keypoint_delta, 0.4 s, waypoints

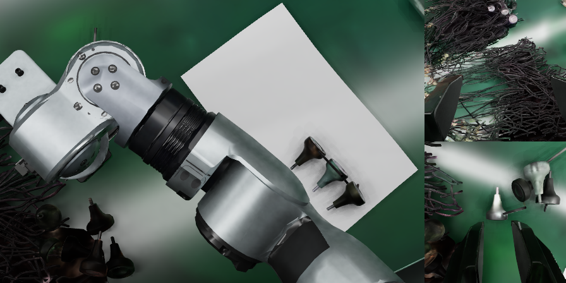R -116 654 88, -8 99 10, 73 -1 68, 23. L -337 526 -34, 4 57 82, 100 -2 -4, 82. Camera 717, 2 99 14, 100 -2 0

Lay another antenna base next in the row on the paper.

R495553507503501503497501497 L500500500500500500500499500
